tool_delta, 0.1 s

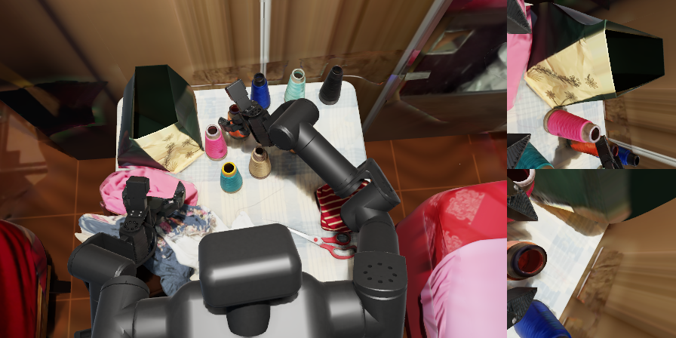R -73 1184 555, -38 77 52, 81 1 59, 79. L -266 1100 318, 7 62 78, 100 0 -9, 108. Camera 1331, -1 95 30, 100 1 0

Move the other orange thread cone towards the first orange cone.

R498501505499499500501
